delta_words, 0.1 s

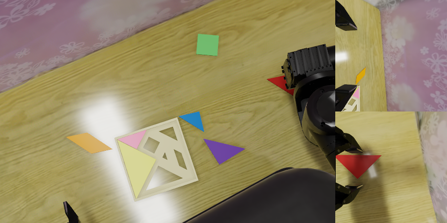R 269 1060 221, 14 99 3, 20 0 -98, 70. L -216 889 -15, -25 57 79, 95 -1 31, 107. Camera 1080, 0 99 16, 100 0 0

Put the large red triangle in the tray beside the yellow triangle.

R down 2 away 1 tipaway 0
